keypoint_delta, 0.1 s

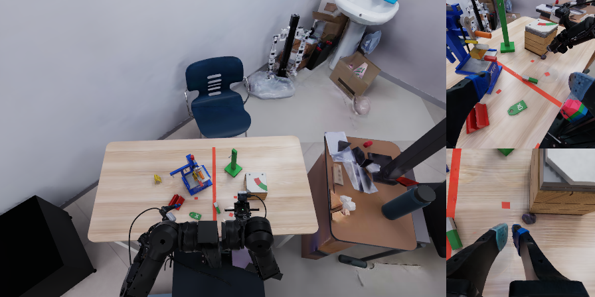R 86 1279 418, -2 74 67, 100 0 2, 5. L -168 1135 318, 73 24 65, 66 4 -75, 94. Camera 1368, 0 87 50, 100 0 0

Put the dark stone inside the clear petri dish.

R491526502501495514570495491 L500500500500500500500500500
